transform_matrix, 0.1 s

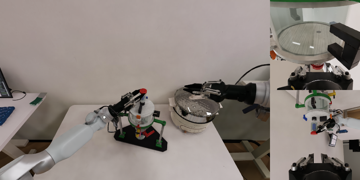R 477 -197 525, 47 84 -26, -87 49 0, 20. L 577 -32 415, 23 -82 53, 96 27 0, 36. Camera 100 -9 833, 76 2 -65, 2 -100 -1
right matrix: -0.133 -0.871 0.473 0.477 -0.229 0.491 0.841 -0.197 -0.964 0.003 -0.264 0.525; gripper: 0.020
left matrix: 0.143 0.962 0.231 0.577 -0.509 0.272 -0.817 -0.032 -0.849 0.000 0.529 0.415; gripper: 0.036

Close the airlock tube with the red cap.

right matrix: -0.132 -0.871 0.473 0.477 -0.229 0.491 0.841 -0.197 -0.964 0.003 -0.264 0.525
left matrix: 0.144 0.961 0.238 0.578 -0.512 0.278 -0.813 -0.030 -0.847 -0.005 0.532 0.409; gripper: 0.000
